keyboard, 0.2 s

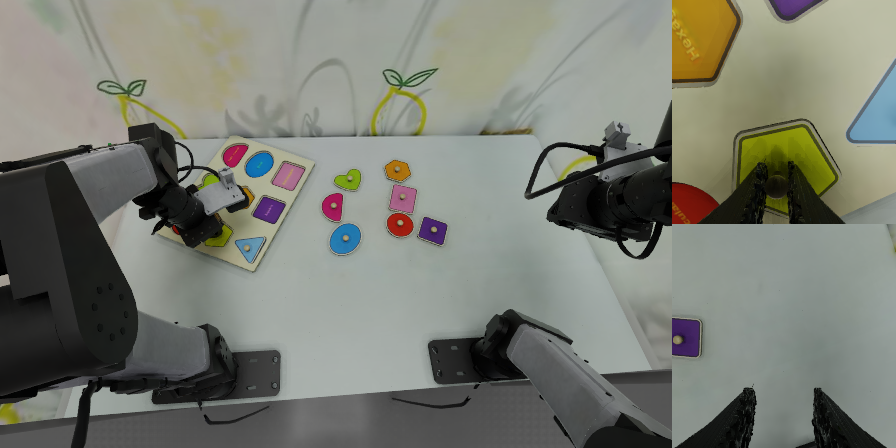R 362 395 231, 11 93 35, 95 0 -32, 33. L -222 553 279, 14 98 15, 60 4 -80, 14. Camera 578, 3 88 47, 100 -4 0

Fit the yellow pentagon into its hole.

L> r1 z20
